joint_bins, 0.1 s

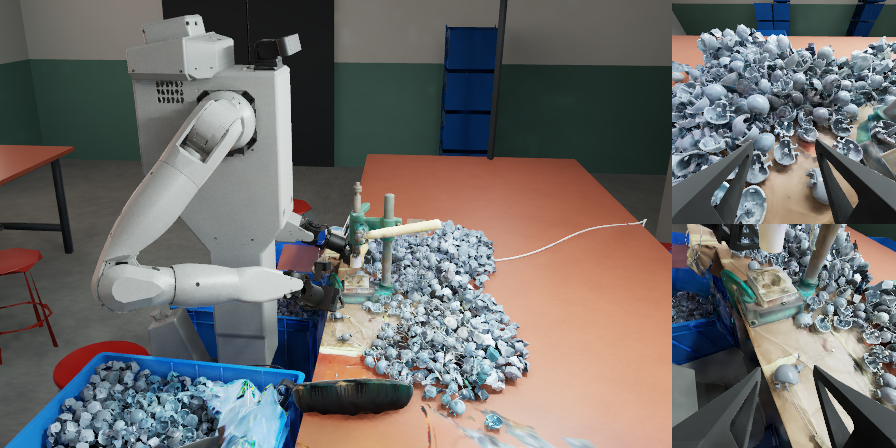R joints 35 -34 20 123 11 -15 27, 274 -64 57, 44 68 -58, 89 -43 17, 62. L joints -43 5 6 -119 7 8 2, 354 280 64, 93 1 -38, 2 -100 1, 73. Camera 466 -1688 899, -10 93 -34, 99 11 0

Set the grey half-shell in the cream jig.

128 128 128 128 128 128 128 176 128 128 128 128 128 129 127 200
